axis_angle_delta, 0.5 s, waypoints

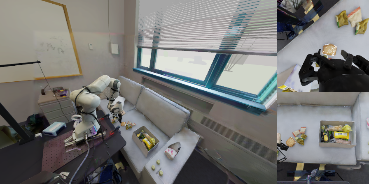R 396 150 85, 2 -4 -100, 61 79 -2, 82. Camera -73 -677 1075, 62 64 -45, 74 -67 6

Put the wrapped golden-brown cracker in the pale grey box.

position: 0.0 1.2 -7.2; rotation: 0.23 -0.29 -0.93 4.1
